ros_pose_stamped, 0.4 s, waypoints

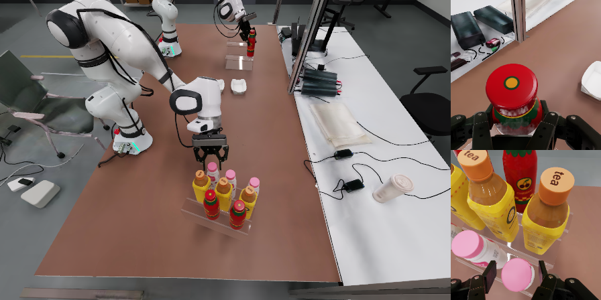R 465 -819 224, 4 -53 -85, -100 -9 1, 62. L 682 301 209, 47 -52 -71, -74 -67 0, 58. Camera 534 -1246 930, -2 59 -80, 100 4 0
right_pose: {position: {x: 0.4653, y: -0.8191, z: 0.2243}, orientation: {x: 0.712, y: -0.646, z: 0.201, w: 0.190}}
right_gripper: {position: 0.0617}
left_pose: {position: {x: 0.6818, y: 0.3010, z: 0.2092}, orientation: {x: 0.846, y: -0.375, z: 0.346, w: 0.153}}
left_gripper: {position: 0.0578}

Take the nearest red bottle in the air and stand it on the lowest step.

right_pose: {position: {x: 0.4643, y: -0.8174, z: 0.2223}, orientation: {x: 0.713, y: -0.645, z: 0.205, w: 0.184}}
right_gripper: {position: 0.0625}
left_pose: {position: {x: 0.6799, y: 0.2981, z: 0.1976}, orientation: {x: 0.844, y: -0.378, z: 0.348, w: 0.155}}
left_gripper: {position: 0.0401}
